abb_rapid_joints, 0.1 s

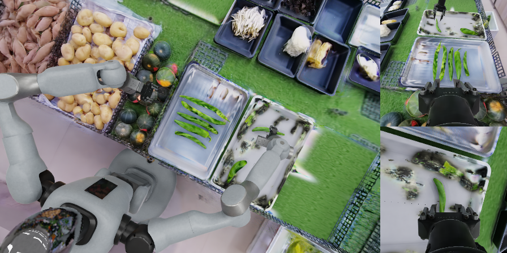R joints -150 -47 54 43 32 23 -29, 635 -586 46, 38 -2 -93, 91 19 37, 50. L joints -39 -51 86 -92 -66 29 39, 516 -4 227, 10 -56 -83, -99 -5 -9, 39. Camera 392 -215 1354, 6 2 -100, 44 -90 0
T_ROB_R: MoveAbsJ [-150.5,-47.0,54.2,42.7,31.7,22.7,-29.2], vmax, fine, tool0;
T_ROB_R: g_MoveTo 50.1;
T_ROB_L: MoveAbsJ [-39.4,-51.0,86.4,-91.9,-65.6,29.1,39.0], vmax, fine, tool0;
T_ROB_L: g_MoveTo 39.1;

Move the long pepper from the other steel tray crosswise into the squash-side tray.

T_ROB_R: MoveAbsJ [-152.9,-48.4,54.3,42.0,31.6,20.4,-27.7], vmax, fine, tool0;
T_ROB_R: g_MoveTo 51.1;
